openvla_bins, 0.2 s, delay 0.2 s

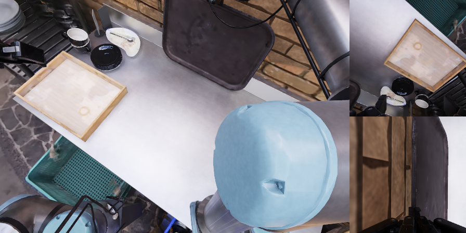R 154 -397 617, 19 6 98, -50 86 4, 3. L -348 -123 415, -8 -8 99, -100 6 -7, 88. Camera 762, 3 -41 -91

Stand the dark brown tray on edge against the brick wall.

128 130 132 125 126 130 0 128 128 128 128 128 128 255
